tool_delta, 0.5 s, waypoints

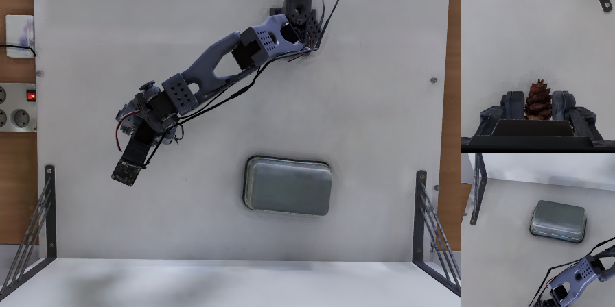R -158 675 -6, -35 91 -20, -86 -24 44, 32. Camera 728, 1 100 -7, 100 -1 0

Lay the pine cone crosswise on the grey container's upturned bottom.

R549395444509512425468
